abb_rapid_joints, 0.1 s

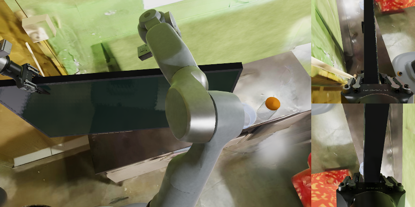R joints 88 73 -146 85 50 -17 -77, 453 -440 510, -8 -41 -91, 98 -18 -1, 38. L joints 114 71 -62 -63 -82 6 80, 549 73 512, -9 -45 -89, -98 18 1, 38. Camera 4 -190 1286, 43 -12 -89, -27 -96 0
T_ROB_R: MoveAbsJ [88.0,73.3,-146.2,84.9,50.5,-17.5,-76.7], vmax, fine, tool0;
T_ROB_R: g_MoveTo 37.7;
T_ROB_L: MoveAbsJ [114.0,70.7,-62.0,-62.6,-81.5,5.7,79.8], vmax, fine, tool0;
T_ROB_L: g_MoveTo 37.6;

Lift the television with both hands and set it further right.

T_ROB_R: MoveAbsJ [88.0,73.3,-146.1,84.7,50.5,-17.6,-76.7], vmax, fine, tool0;
T_ROB_R: g_MoveTo 32.0;
T_ROB_L: MoveAbsJ [114.0,70.7,-62.0,-62.6,-81.5,5.6,79.9], vmax, fine, tool0;
T_ROB_L: g_MoveTo 32.6;
